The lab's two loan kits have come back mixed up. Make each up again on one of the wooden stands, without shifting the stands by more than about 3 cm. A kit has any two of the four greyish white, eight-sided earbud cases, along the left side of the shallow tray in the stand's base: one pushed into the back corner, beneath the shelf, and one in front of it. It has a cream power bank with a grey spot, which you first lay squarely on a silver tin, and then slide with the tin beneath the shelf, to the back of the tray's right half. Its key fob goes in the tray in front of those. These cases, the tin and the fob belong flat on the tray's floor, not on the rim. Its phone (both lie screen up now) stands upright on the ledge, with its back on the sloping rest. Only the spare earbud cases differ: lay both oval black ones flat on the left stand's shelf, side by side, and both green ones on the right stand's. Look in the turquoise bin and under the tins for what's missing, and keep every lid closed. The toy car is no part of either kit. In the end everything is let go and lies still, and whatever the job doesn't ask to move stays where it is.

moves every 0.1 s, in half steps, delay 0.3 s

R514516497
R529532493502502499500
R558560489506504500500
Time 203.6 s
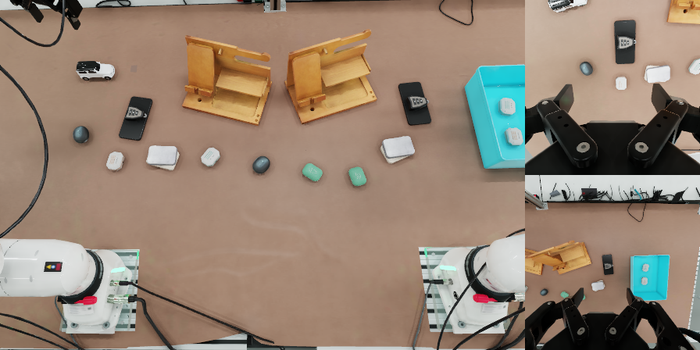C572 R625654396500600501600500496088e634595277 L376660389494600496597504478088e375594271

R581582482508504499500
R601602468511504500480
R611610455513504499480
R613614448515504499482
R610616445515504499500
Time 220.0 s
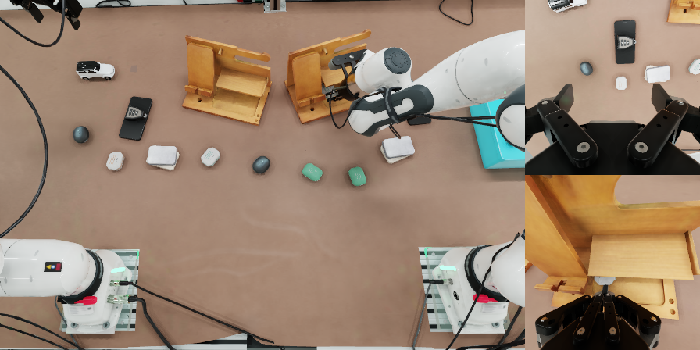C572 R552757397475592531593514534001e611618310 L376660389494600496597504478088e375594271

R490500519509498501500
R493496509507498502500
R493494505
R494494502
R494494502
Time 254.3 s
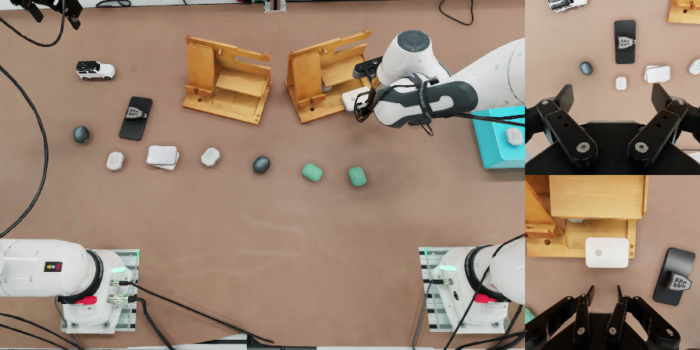C572 R578750375499600504595500531050e620605296 L376660389494600496597504478088e375594271

R491520538
R493510526
R497504516
R502502506
R503500503
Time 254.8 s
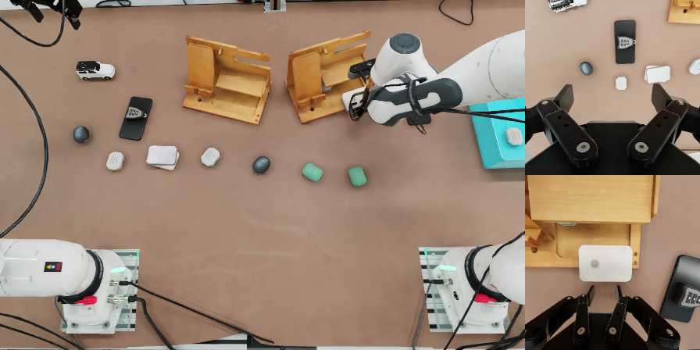C572 R576757380499600503595500531050e618610303 L376660389494600496597504478088e375594271

R504500500
hold
R498500511
R494500524
R490502536
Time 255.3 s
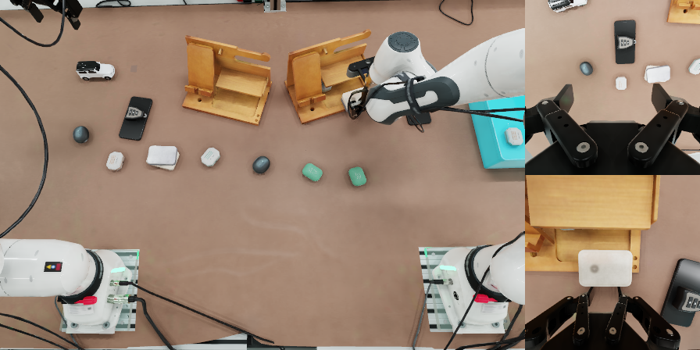C572 R576758381499600504595500531050e617611304 L376660389494600496597504478088e375594271

R487504544
R485506546
R484508547
R482508548
R484508547
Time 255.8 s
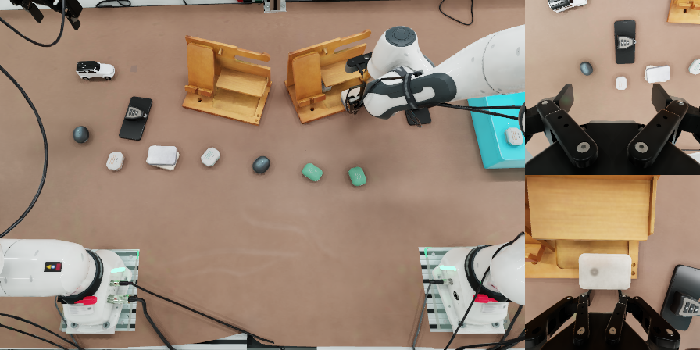C572 R574757386499600504595500530050e617613306 L376660389494600496597504478088e375594271

R484506549503498501500
R484506549505498502500
R486504542510498503500
R488504535513498506500
R487504528517498506500
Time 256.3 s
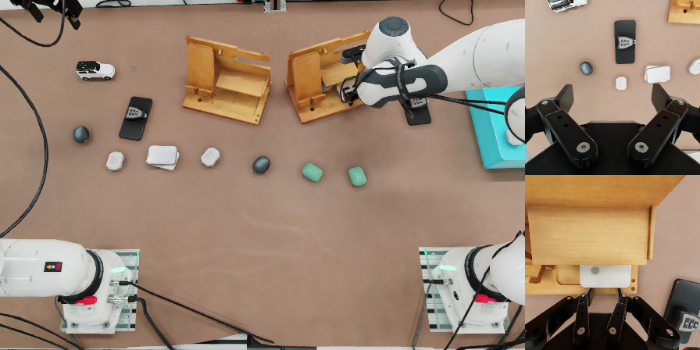C572 R572758394499600505595499530050e615617310 L376660389494600496597504478088e375594271

R490504523518498508500
R493504515520500507500
R495504510520500507500
R497502510520500507500
R497500510520500507500
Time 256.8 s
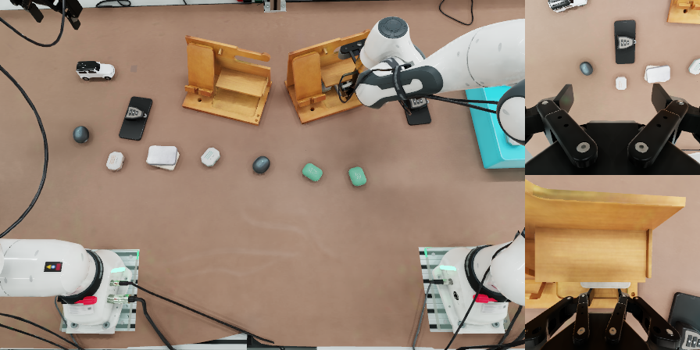C572 R569758401496599513595499531050e614619312 L376660389494600496597504478088e375594271

R496498512520500507500
R497498514518500508500
R496498517518500508500
R496498519520500507500
R496498519520502507500
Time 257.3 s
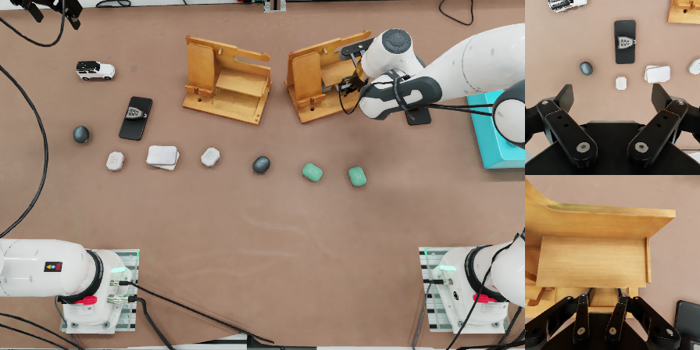C572 R568759404492596526595499531050e612619311 L376660389494600496597504478088e375594271

R497500516518502508500
R498500507511500507500
R501500502506500504500
R504498500
R506498498
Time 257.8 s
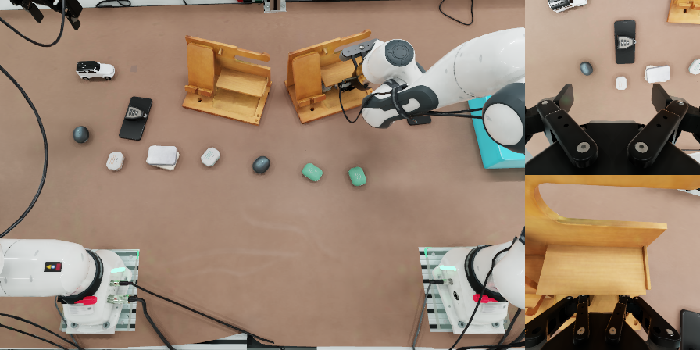C572 R567759408489593536595499531050e610620311 L376660389494600496597504478088e375594271

R506498498
R506498498
R506498498
R506498498
R504498499
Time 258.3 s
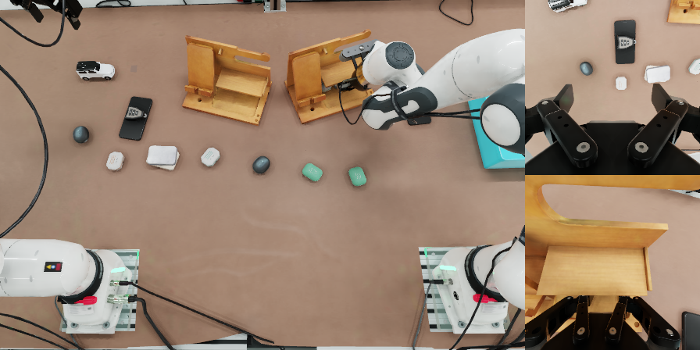C572 R566759408488592537595500531050e609621311 L376660389494600496597504478088e375594271

hold
hold
hold
hold
hold
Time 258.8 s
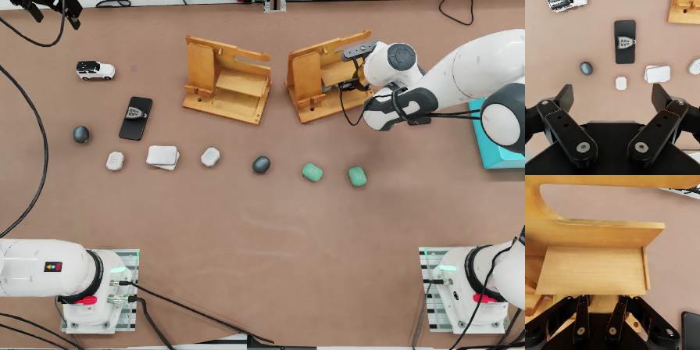C572 R567759408487592538595500531050e609621311 L376660389494600496597504478088e375594271

hold
hold
hold
hold
hold
R499498496
R499498496
R499498496
R499498496
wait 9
R506488487
R511476472
R518450451
R524428433
R547398422499512498500
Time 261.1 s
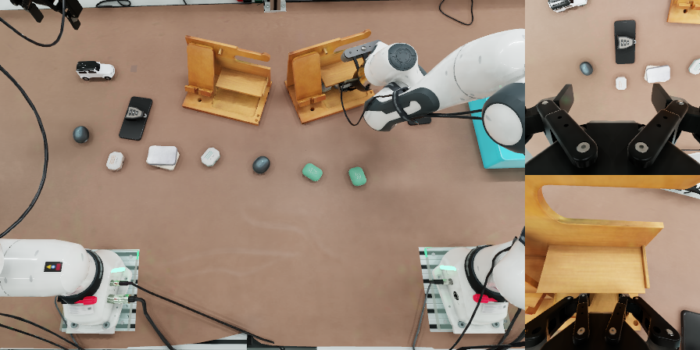C572 R567758408487592538595500531050e610619310 L376660389494600496597504478088e375594271

R571378415497524499500
R601366421492540497500
R619360429489550498500
R627360439487558499532
R628362447487560501532
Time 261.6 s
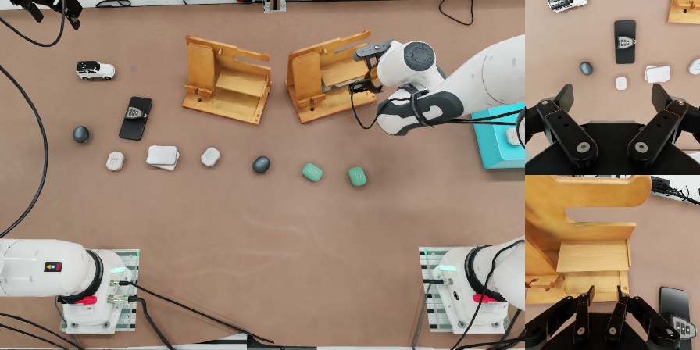C572 R572747399489592538596500527050e614610301 L376660389494600496597504478088e375594271

R627368452488562502531
R623374453489562504518
R628386454491566505505
R635396455494568507500
R646420455496572506500
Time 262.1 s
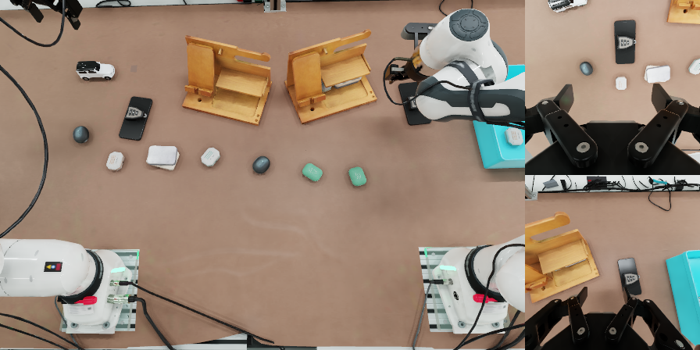C572 R600720387506595529599498487080e630595275 L376660389494600496597504478088e375594271

R650438456498576507500
R652472455500576504500
R652498455501578504500
R648534456504576500500
R645558460506574500500
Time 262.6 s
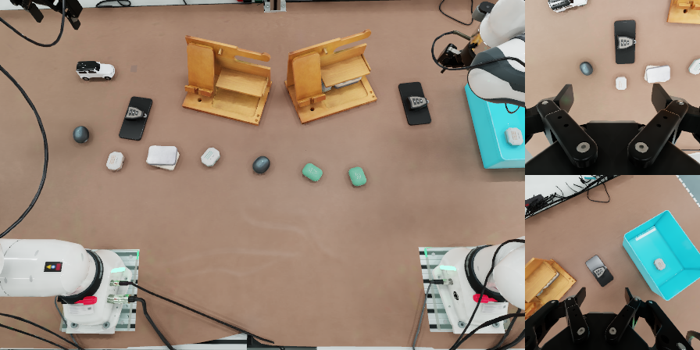C572 R629703377515597519582498443082e642592258 L376660389494600496597504478088e375594271

R637582465507570497500
R630596472509568495500
R629608479508566493500
R629618485507566491500
R631626491505564490500
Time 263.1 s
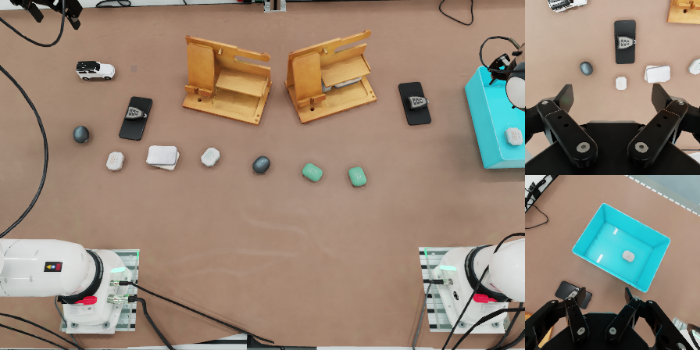C572 R657709367524597511548498412082e644592252 L376660389494600496597504478088e375594271

R635632494503562490500
R605638505502546493500
R577642516502532493500
R546622530500516494500
R528602534500508494500
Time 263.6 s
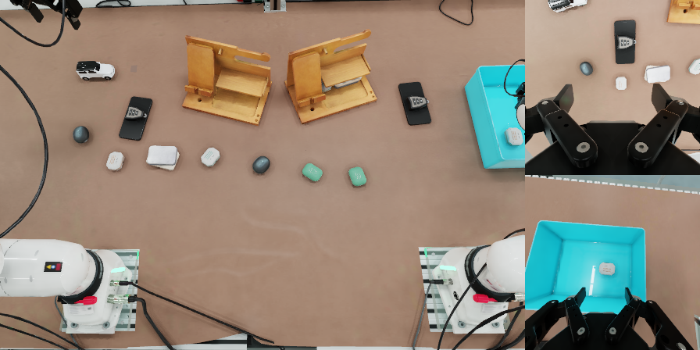C572 R683731356532595501503500400082e643593266 L376660389494600496597504478088e375594271

R521564539
R519534538
R518512536
R515502535
R512502532
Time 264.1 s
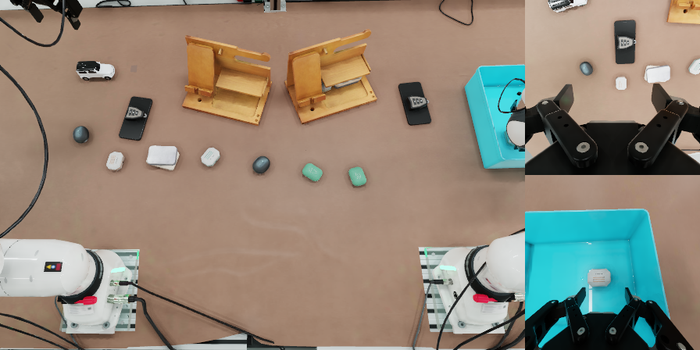C572 R688750354533594496492498400082e644598285 L376660389494600496597504478088e375594271

R511502530
R509506524
R509508518
R506510511
R504508505
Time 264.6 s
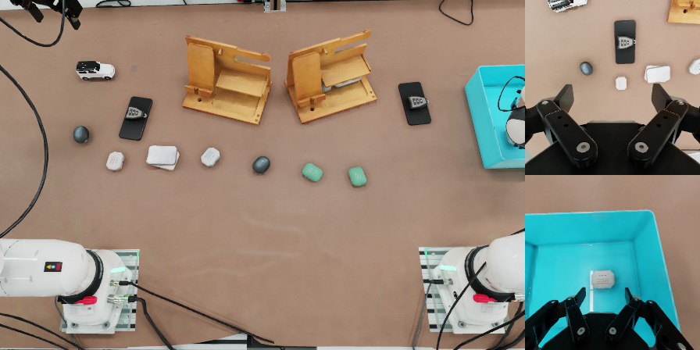C572 R689749357534594497492500400082e644599287 L376660389494600496597504478088e375594271

hold
hold
R499496498
R497494497
R497494497
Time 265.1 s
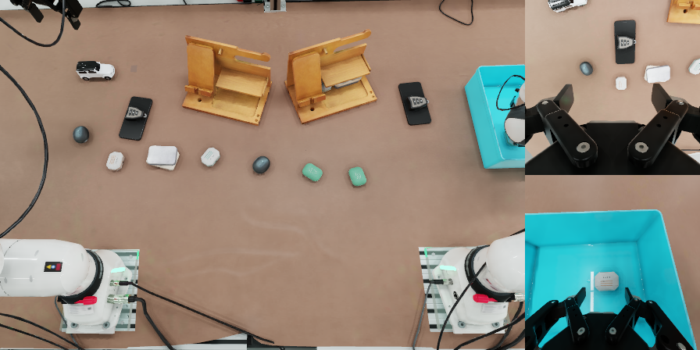C572 R691751359535594497493500400082e643600290 L376660389494600496597504478088e375594271

R497494497
R497494497
R497494497
R497494497
R497494497
R497494497
R497494497
R497496497
R496498495
R498500494
R498500494
R499500496
hold
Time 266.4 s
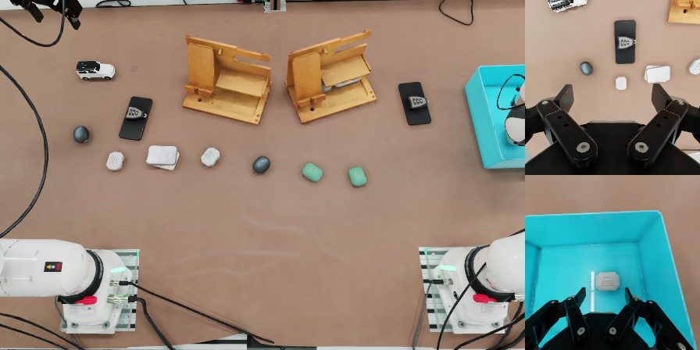C572 R691751360535594498492500400082e643600290 L376660389494600496597504478088e375594271

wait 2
R504512499500498500500
R507524497
R510538498500494500500
R515548501500492500500
R519554504500492500500
R522558507500494500500
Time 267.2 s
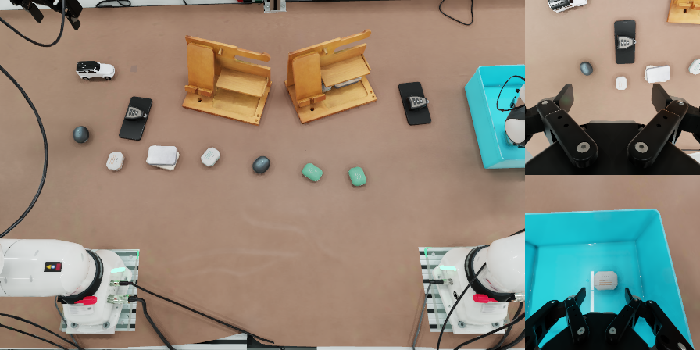C572 R690751358534594498493500400082e643600290 L376660389494600496597504478088e375594271

R520550507
R519538510
R518528513
R518522514
R519520516
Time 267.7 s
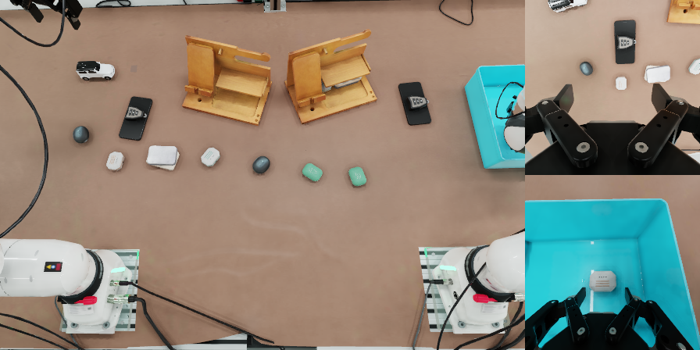C572 R690756357533594499495500400082e644602293 L376660389494600496597504478088e375594271

R519520516
R518520513
R512518508
R506512504497498499460
R499504503500500500460
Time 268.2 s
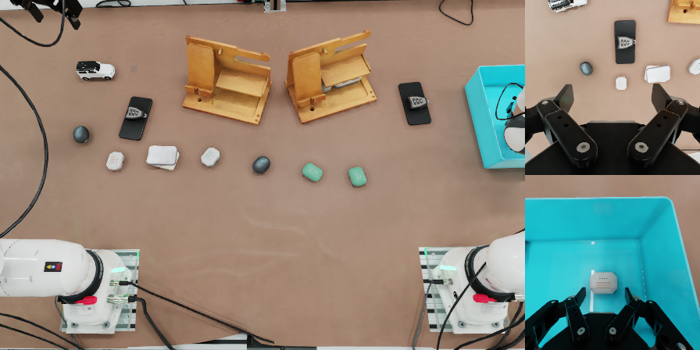C572 R692757358534594499496501400082e644603295 L376660389494600496597504478088e375594271

R496498501500500500460
R494494500500500500460
R493494498500500500460
R495494498500500500460
R497494497500500500460
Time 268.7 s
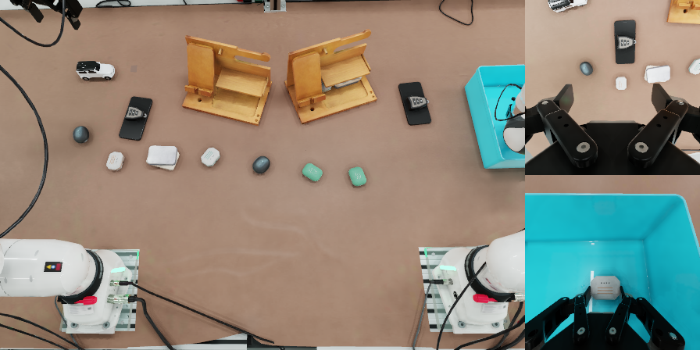C572 R693760359535594499497500400060e644605298 L376660389494600496597504478088e375594271

R497494497
R497494497
R497494497
R497494497
R497494497
R497494497
R499494496
R499494496
R498496494
R498498494
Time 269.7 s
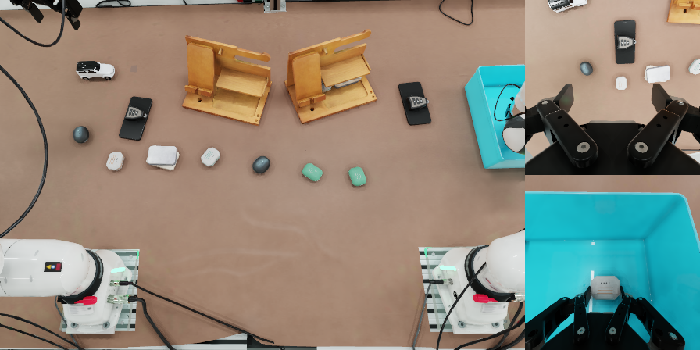C572 R693760359535594499497500400060e644605298 L376660389494600496597504478088e375594271

R499500496
hold
hold
hold
hold
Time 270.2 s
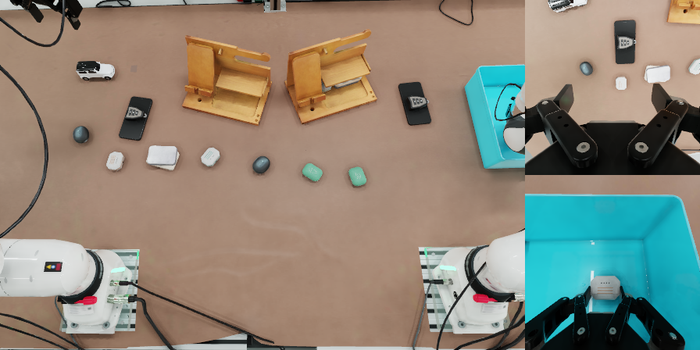C572 R693759359534594499497500400060e644604297 L376660389494600496597504478088e375594271

R498478501
R496454501
R492408501
R485370501
R449350507501484504490
R411344508502470506490
R374356512502456506490
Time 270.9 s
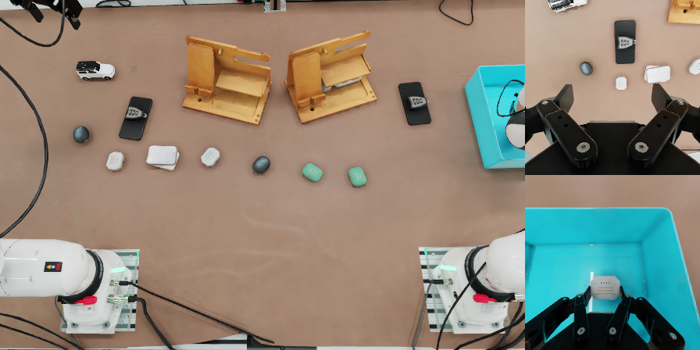C572 R693753359536593498496499400060e644601291 L376660389494600496597504478088e375594271

R354370511502448506490
R347380513501444504490
R349384515500444504490
R351388518500442504490
R352388522500440504490
